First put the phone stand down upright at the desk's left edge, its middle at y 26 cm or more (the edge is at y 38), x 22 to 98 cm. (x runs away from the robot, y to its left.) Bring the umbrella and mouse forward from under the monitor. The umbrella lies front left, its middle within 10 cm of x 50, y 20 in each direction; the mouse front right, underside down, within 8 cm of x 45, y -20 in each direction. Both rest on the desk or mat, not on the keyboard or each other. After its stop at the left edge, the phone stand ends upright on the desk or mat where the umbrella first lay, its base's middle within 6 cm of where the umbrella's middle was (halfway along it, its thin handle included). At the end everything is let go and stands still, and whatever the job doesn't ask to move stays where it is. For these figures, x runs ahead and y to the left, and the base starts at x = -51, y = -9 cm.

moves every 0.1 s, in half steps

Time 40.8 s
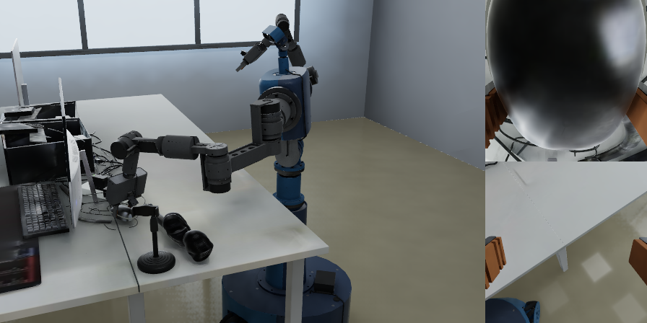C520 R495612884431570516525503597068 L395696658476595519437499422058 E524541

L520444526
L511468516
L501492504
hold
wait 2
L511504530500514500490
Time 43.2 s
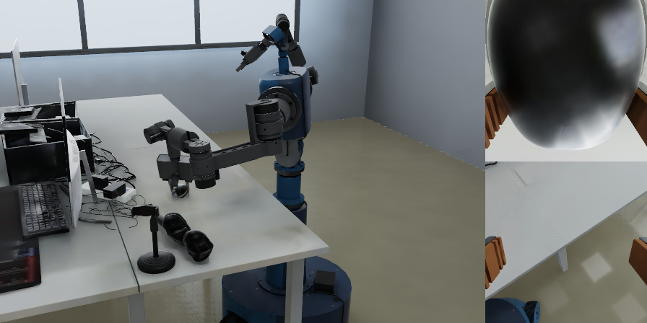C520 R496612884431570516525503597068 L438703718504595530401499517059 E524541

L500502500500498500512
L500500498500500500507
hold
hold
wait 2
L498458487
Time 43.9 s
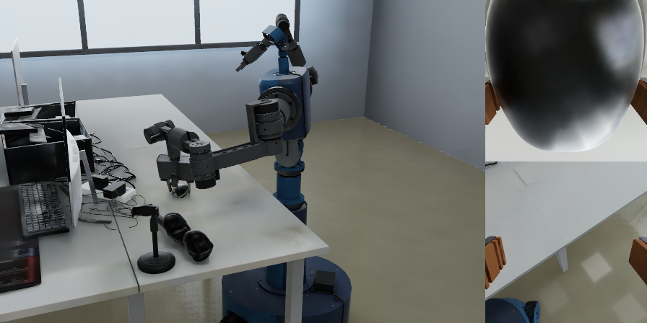C520 R496612884431570516525503597068 L438701717504595530401499516070 E524541

L495414473
L492400468
L494400468
L495442481
L497484493
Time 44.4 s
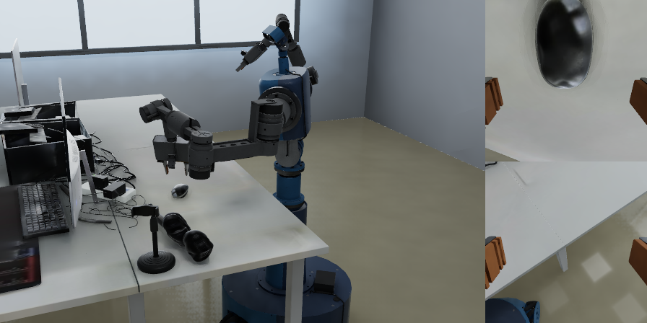C520 R496612884431570516525503597068 L437682711504595531401499516070 E524541

hold
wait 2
L492498490498500502500
L469490460492502509500
L440476416485506518500
L419462374477506524500
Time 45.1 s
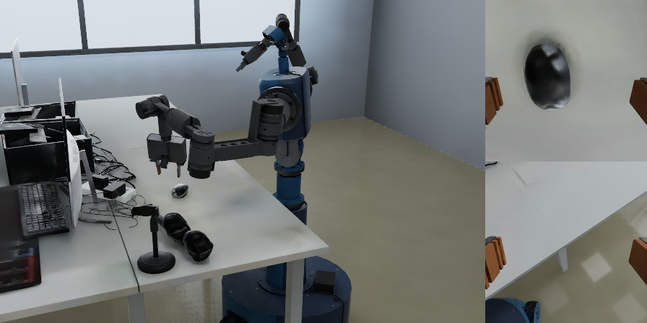C520 R496612884431570516525503597068 L426677694494598520403490521070 E524541

L412446338471502525500
L417432308465500524500
L435420285464498520500
L464412274465494514500
L496412274466490506500
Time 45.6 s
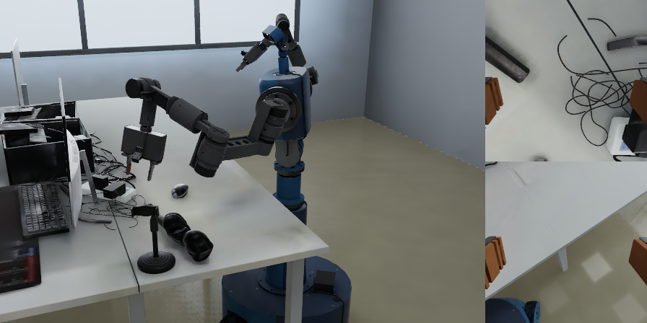C520 R496612884431570516525503597068 L413658644479597490405483526070 E524541

L527420285472488497500
L554434304479486492500
L573450332486484489500
L581466366494486487500
L575478402498488487500
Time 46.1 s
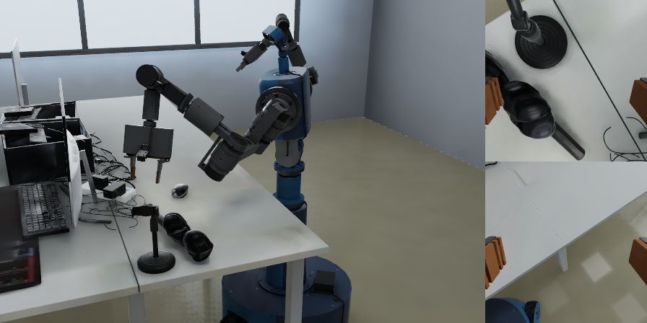C520 R496612884431570516525503597068 L429644599491596474402495517070 E524541

L559488433502490490500
L537496464501496494500
L515500486
hold
hold
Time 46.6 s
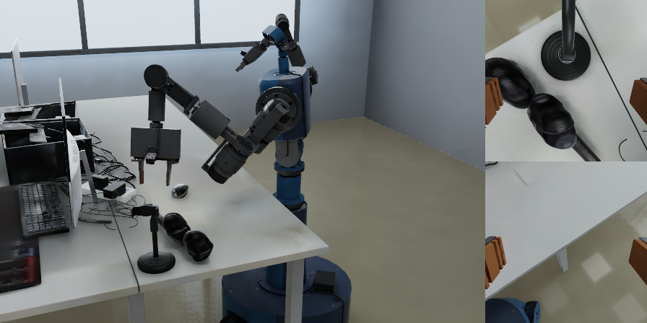C520 R495612884431570515524503597068 L436643592495596474401499514070 E524541

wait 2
L499510496
L498522491
L498528491502502498500
L499528492
L500526490500502500500
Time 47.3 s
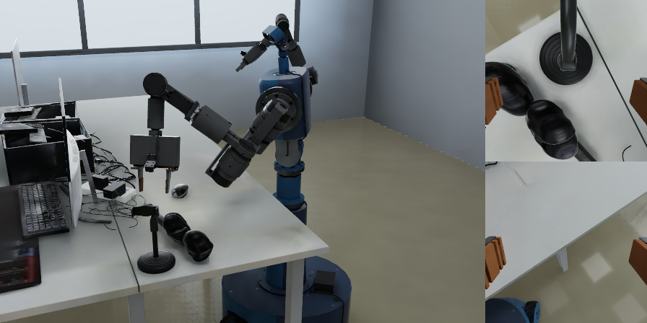C520 R495612884431570515524503597068 L435649590495597475401499515070 E524541

L498526489
L498528491
L499528492
L499526492
L499526492500502498500
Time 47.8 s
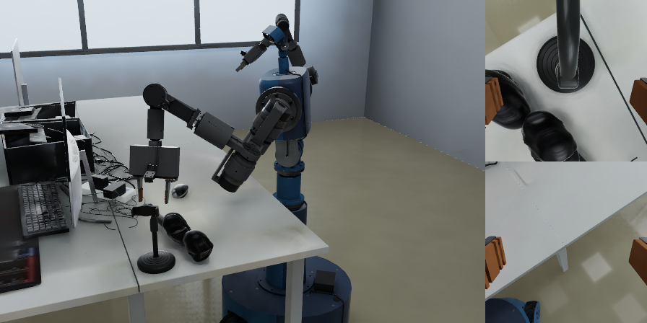C520 R495612884431570515524503597068 L435656587495597475401499516070 E524541

L499524494
L499524494
L499526494
L499528494
L499526494
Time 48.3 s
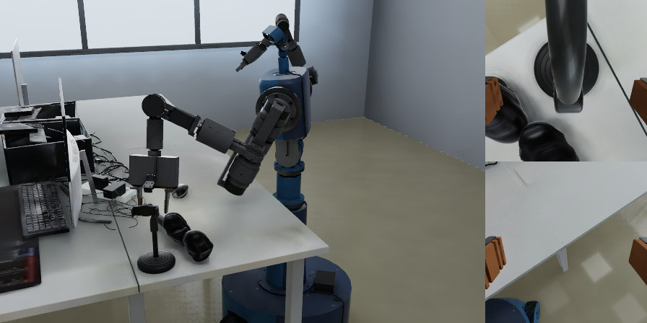C520 R495612884431570515524503597068 L434663586495597475401500517070 E524541

L501522494
L501512496500500500460
L500502500500500500460
L500500500500500500460
L500500500500500500467
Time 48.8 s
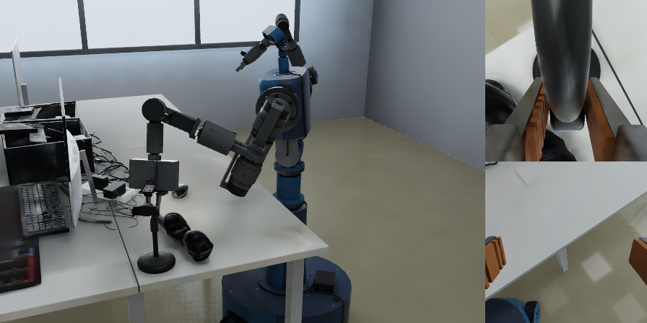C520 R495612884431570515524503597068 L434665585495597475401500517018 E524541

L500500500500500500484
L500500500500500500484
L500500500500500500483
L498476502
L497454504
L490450512
L482454521
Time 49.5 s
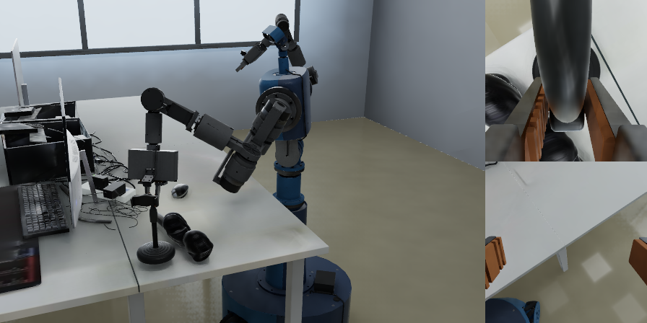C520 R495612884431570515524503597068 L433657587496597475401500517018 E524541

L487474516
L495492505
hold
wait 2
L493498505
L472496517500504502490
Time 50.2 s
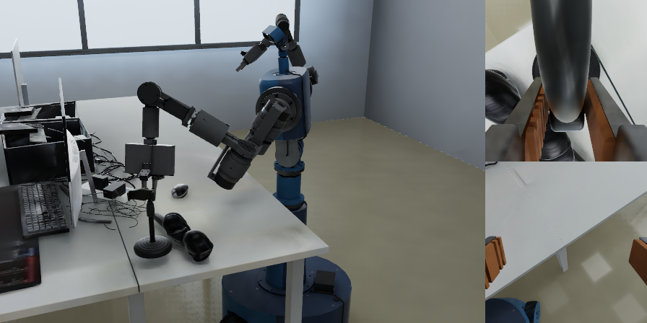C520 R495612884431570516525503597068 L431654589495597475402500518018 E524541

L446492537498508502490
L424492557496512501490
L410494579498516502490
L405502596498518500490
L406510611500518500490
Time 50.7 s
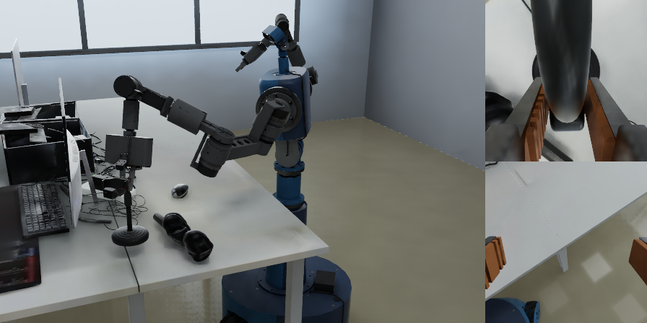C520 R495612884431570515524503597068 L410653608491596474404499529018 E524541

L417518621500518500490
L431524619500516500490
L445524608502514498490
L462522586502512498490
L480514553500506500490
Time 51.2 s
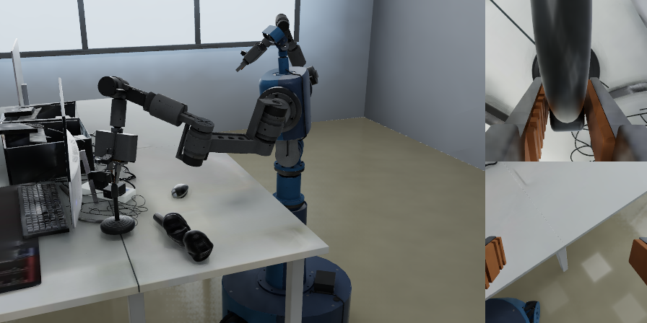C520 R496612884431570516525503597068 L395659635489597476409499541018 E524541

L494504521
L499500504
hold
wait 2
L500512500
L500524500
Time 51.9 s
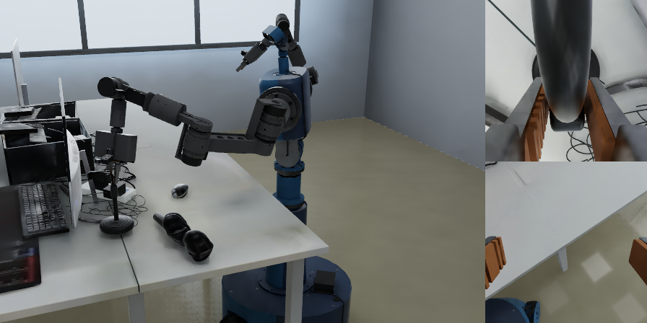C520 R496612884431570516525503597068 L394661636488596476409499541018 E524541

L500528498502502498490
L500524498
L500512498500500500540
L500502500500500500540
L500500500500500500535
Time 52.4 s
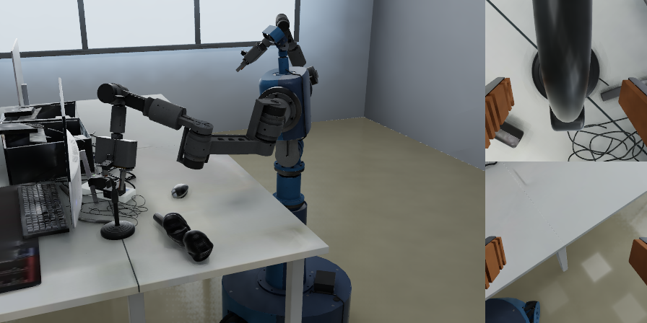C520 R496612884431570516525503597068 L394665636489597477409499542061 E524541

L500500498500500500511
hold
hold
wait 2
L506460511
L511418520
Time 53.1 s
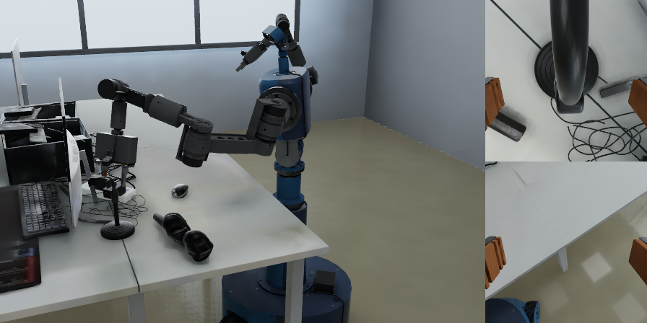C520 R495612884431570516525503597068 L395659637489597477409499541068 E524541

L512404523
L514404523
L532412514
L550418507
L559422501
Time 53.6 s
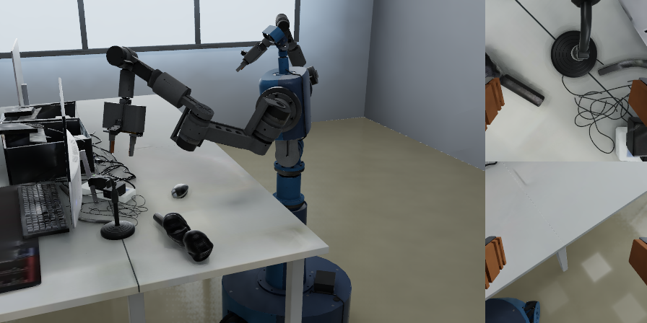C520 R496612884431570516525503597068 L403635641489597477409499542068 E524541

L564424497
L537458497
L510490500
hold
hold
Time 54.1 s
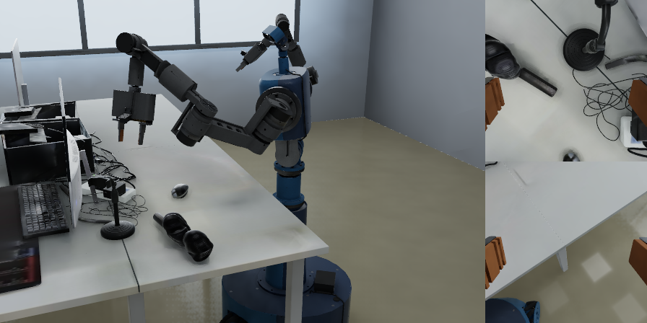C520 R495612884431570516525503597068 L410628641488597477409499542068 E524541

hold
hold
hold
hold
hold
